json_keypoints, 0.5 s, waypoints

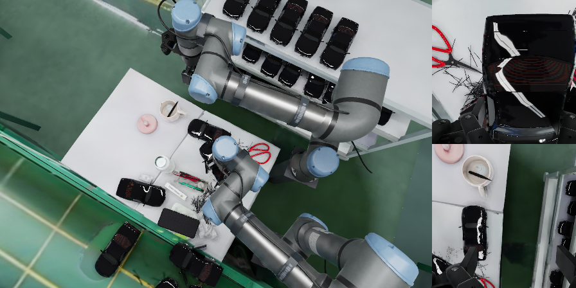R 590 -298 357, 0 -1 -100, 0 -100 1, 87. L 379 -56 183, 0 0 -100, 56 83 0, 71. Camera 352 75 1212, 7 -18 -98, -92 -40 0
{"right": {"points": [590.5, -297.3, 476.9, 590.0, -244.3, 356.6, 590.5, -351.5, 357.2]}, "left": {"points": [378.4, -56.3, 303.3, 404.1, -18.8, 183.4, 353.5, -93.9, 183.3]}}

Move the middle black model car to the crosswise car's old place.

{"right": {"points": [590.5, -297.3, 476.7, 590.0, -244.3, 356.4, 590.4, -351.5, 357.0]}, "left": {"points": [309.9, 23.9, 255.4, 333.1, 34.5, 135.4, 286.8, 13.0, 135.4]}}
